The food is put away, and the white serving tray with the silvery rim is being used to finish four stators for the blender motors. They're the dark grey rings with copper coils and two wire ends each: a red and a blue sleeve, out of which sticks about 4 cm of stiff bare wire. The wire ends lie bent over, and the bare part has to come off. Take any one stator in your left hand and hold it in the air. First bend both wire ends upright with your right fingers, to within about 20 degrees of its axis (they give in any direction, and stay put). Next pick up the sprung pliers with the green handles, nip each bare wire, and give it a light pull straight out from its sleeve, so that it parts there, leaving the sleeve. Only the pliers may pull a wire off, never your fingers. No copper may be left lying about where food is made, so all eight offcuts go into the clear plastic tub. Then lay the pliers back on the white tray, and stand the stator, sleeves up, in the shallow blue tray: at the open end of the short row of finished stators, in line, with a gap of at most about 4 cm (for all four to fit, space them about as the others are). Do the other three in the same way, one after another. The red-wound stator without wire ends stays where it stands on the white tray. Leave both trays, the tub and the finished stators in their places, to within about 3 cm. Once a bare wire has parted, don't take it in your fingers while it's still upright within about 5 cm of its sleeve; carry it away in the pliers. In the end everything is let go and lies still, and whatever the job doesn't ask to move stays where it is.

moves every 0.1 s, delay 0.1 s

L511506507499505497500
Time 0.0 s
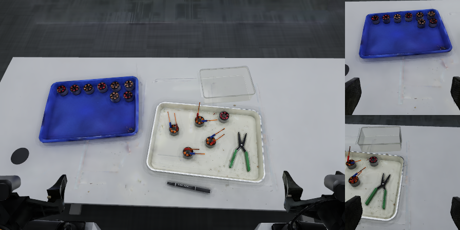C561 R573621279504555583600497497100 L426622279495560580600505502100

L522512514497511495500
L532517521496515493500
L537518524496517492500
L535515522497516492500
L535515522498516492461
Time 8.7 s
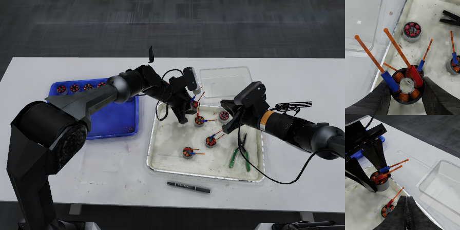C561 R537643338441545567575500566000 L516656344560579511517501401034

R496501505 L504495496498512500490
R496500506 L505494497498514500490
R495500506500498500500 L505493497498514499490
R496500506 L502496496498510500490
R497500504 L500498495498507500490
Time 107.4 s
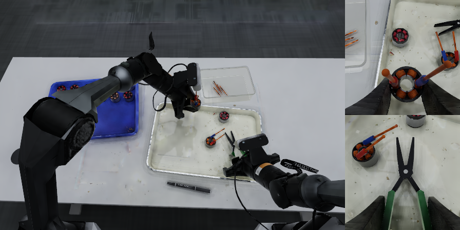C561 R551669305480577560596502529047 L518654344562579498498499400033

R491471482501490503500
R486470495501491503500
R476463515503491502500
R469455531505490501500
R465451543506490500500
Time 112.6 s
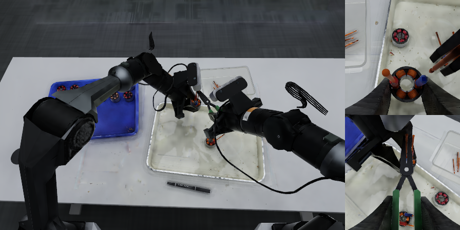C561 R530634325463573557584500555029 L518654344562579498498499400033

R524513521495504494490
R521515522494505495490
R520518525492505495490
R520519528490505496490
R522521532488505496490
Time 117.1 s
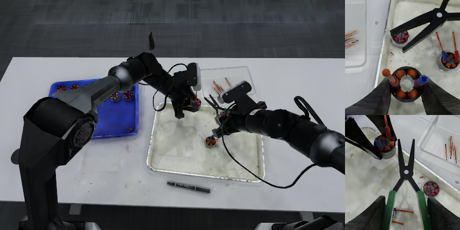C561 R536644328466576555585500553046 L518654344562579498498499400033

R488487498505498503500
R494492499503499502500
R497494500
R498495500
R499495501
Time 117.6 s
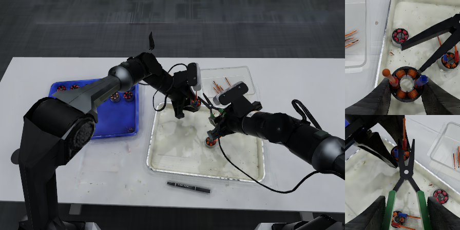C561 R532641327462573556584501555046 L518654344562579498498499400033

R499495501
R499496501
R499497500
hold
hold
hold
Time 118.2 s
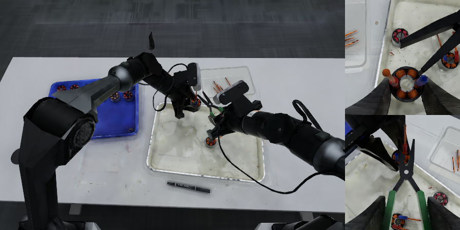C561 R532640327462572558584501555046 L518654344562579498498499400033

hold
R496502505
R492503510
R490502513
R490502515
R494502511
R497502507
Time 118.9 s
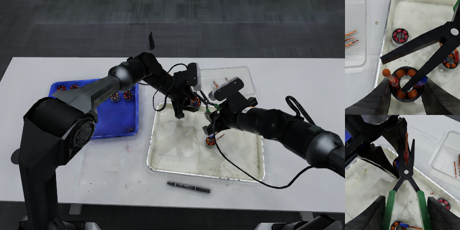C561 R529640330461572558584501555046 L518654344562579498498499400033

R498502503500500499460
R499502503500500499460
R499502503500500499467
R499502503500500499471
R499502502500500499471
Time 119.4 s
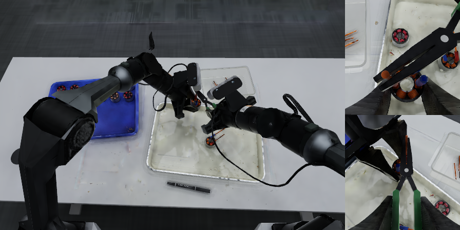C561 R529640331462572558584500555029 L518654344562579498498499400033

R500502501500500500471
R500494501
R500486500
R500480500
R500474500
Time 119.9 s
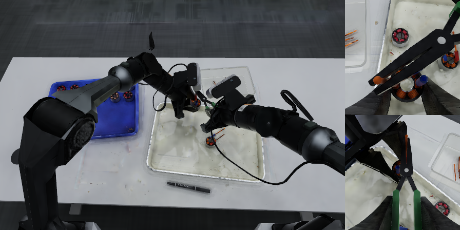C561 R528640332462573557584500555029 L518654344562579498498499400033

R500478500
R500482499
R501491497
R501495496
R501495497
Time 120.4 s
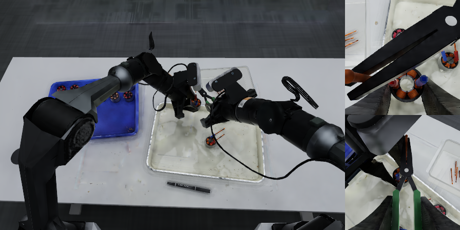C561 R528635332462572558584500555029 L518654344562579498498499400033

R501495497
R501496497
R501497499
R501499500
hold
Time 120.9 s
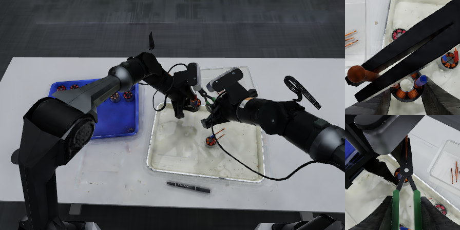C561 R528633331462572558583500555029 L518654344562579498498499400033

hold
R505502500500501499490
R510503500500502498490
R520508509496503496490 L490501503500498500490
R528514517492505494490 L481501505500496500490
R523514517492504495490 L482500504500496500490
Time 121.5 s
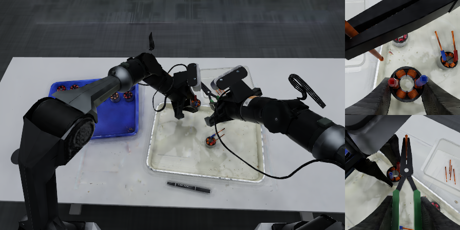C561 R532633333465573558585499553029 L517654343561579497498498400033

R522518520489504495490 L479497508501494500490
R523521524487504494490 L478496509502492499490
R525522526486504493490 L477496509502492499490
R526525526485505493490 L475496510502491499490
R526528526484506494490 L475496510501491499490
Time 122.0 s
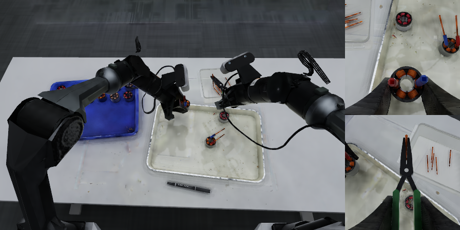C561 R542638343474583549588500547029 L508655344561579501505497400033

R525528524484506494490 L475496509501492499490
R525531523484506494490 L475497509502492499490
R525532522484506494490 L474497509502492499490
R524532521484506494490 L476497509502492499490
R524534520484507494490 L473497510502491500490
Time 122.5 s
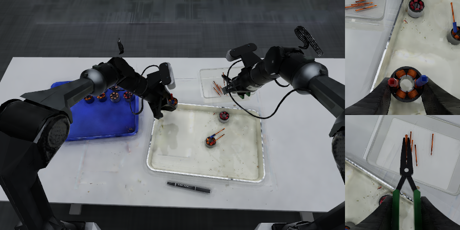C561 R551647354483592536592501540029 L499655346561579506514497401033

R523536520483507494490 L471497510502490500490
R518531514486506495490 L475497508502492500490
R514528508490504496490 L473497509502491499490
R509525504494502498490 L470497510501490499490
R505518501496501499516 L465498510501488499490
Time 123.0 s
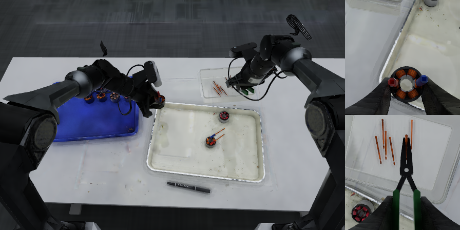C561 R560658362493598520595500532029 L488656349559579514527498404033

R503512499497500499516 L462498511502488500490
R500502494499500500513 L462498511502488500490
R498496489 L462498511502488500490
R495493475504501502500 L466498510502489500490
R492490465508502503500 L469498509501490500490
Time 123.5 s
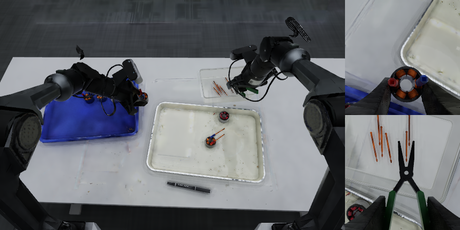C561 R561660361493598518595501531046 L475656352557579523540498408033

R489491464511502504500 L474497508501492500490
R486494465513503505500 L474497507501492500490
R484497463515503506500 L474498507502492500490
R485500463515503507500 L474498507502492500490
R486505463516504507500 L472498508502491500490
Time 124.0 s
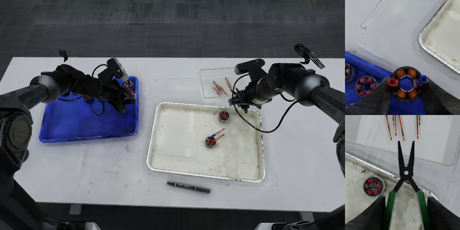C561 R558656345490594533596500528046 L463656355553579529551498414033

R486509463518504506500 L471498508501490500490
R488510469516503504500 L474498507501492500490
R489514470516503504500 L475498506501492500490
R490517470515504504500 L474498506502492500490
R491520469515505504500 L474498506502491500490
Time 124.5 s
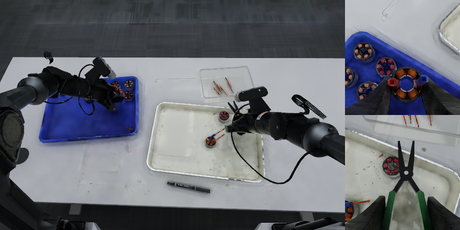C561 R554659330487584553597500525046 L453656357550579535559498420033

R492523469512506503500 L473498507502491500490
R493525471510506503500 L473498507501491500490
R495526473508506502500 L473498507501492500490
R498531477504506500500 L469499508501491500490
R499533481501505499500 L465500509502489500490
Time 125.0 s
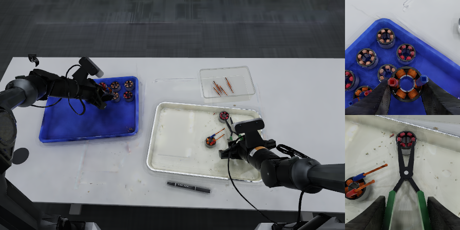C561 R549669318487575565598500519046 L443656359546579541568499426033

R502529489500504499500 L462500510502488500490
R503523493 L461501510501488500490
R503514496 L461502509501488500490
R502508496 L461501510501488500490
R502505495500499498522 L460501511502488500490
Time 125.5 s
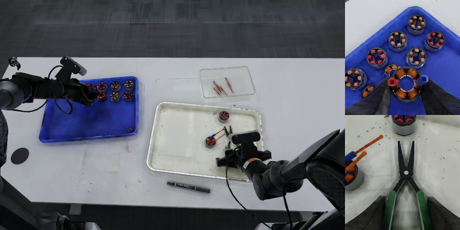C561 R549677315490574566599500514046 L430657362540578548577499437033

R502505494499499498522 L460501512502488500490
R503505494499499498511 L463503511501488500490
R504505494 L465505510501489500490
R504494492500497500500 L470508509501490500490
R502483491500495502500 L472509508501490500490
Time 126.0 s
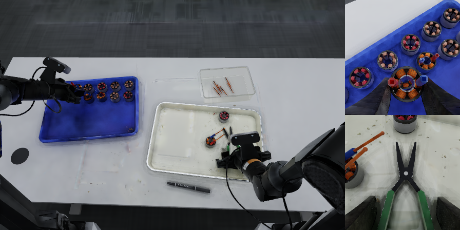C561 R549678315490574566599500515067 L417658365533578553585500447033

R501473488502489503500 L476511507501491500490
R501472485502486501500 L480510506501493500490
R501480486502487499500 L486507505501495501490
R501483488502488498500 L489506504500496501490
R502485489502490498500 L491505504500496501490
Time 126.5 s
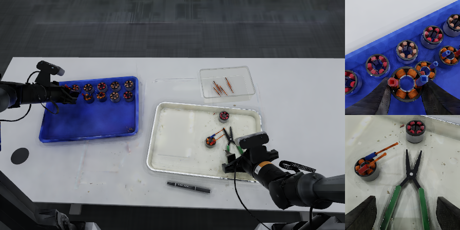C561 R549668311479571567596503528067 L410663366528578556590499456033

R502486490501491497500 L491506504500496500490
R502489490501493497500 L492505504501497500490
R502493493500496498500 L493503503
R502497496 L493503503501497501490
R502499497 L493505502500497501490
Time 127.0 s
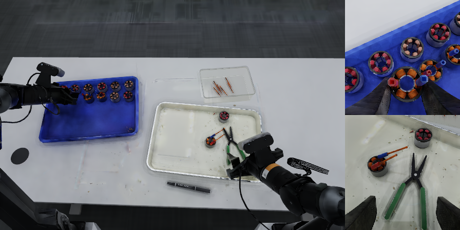C561 R549663308473570567593500537067 L408665367527578556591498459033

R502499498 L493507502500497501490
R502500499 L495509501
R502500499 L496509501
L497508500
L497505499
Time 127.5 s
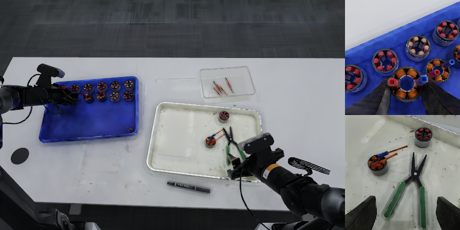C561 R550663307473570566593499538067 L407668368525578557592499461033

L497503499
L498502499
L498502499
L498502499
L498502499
L498502499
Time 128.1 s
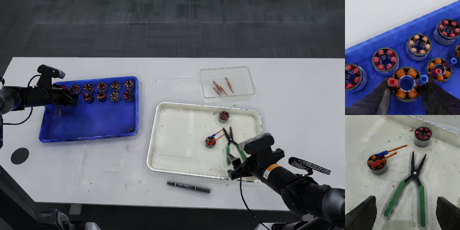C561 R550663307474570566593499538067 L407668368525578557592499461033

L498501499
hold
hold
hold
hold
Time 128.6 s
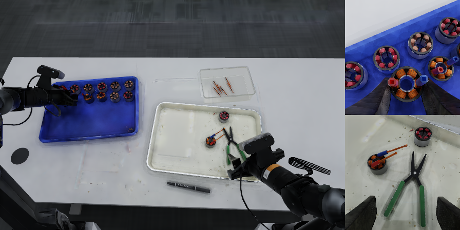C561 R550663307474570566593499538067 L406669367525578557592499461033

hold
L501507500
L502513500499500500490
L502518500
L503519501
L504516501
L504512501
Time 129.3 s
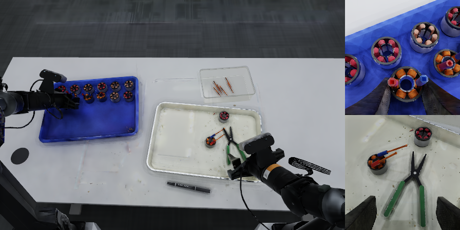C561 R550663307474570566593499538067 L406674367524579556593499462033

L503507501
L503503501
L504501501500501500514
L504501501500501500510
L504501501500500500508
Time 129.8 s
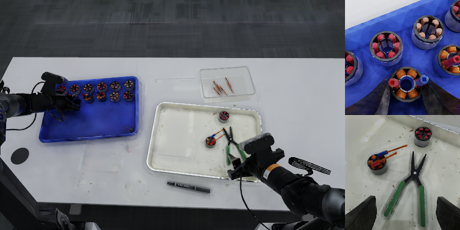C561 R550663307474570566593499538067 L405677367524579557593499463039

L504501501
L504501500
L503501499
L498488492500501500500
L495474486500502500500
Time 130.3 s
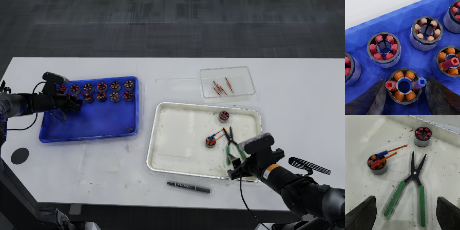C561 R550663307474570566593499538067 L406677367524579557593499463043

L496459478501506500500
L497450472501508499500
L507456470500510499500
L516464470499510499500
L529477473499509499500
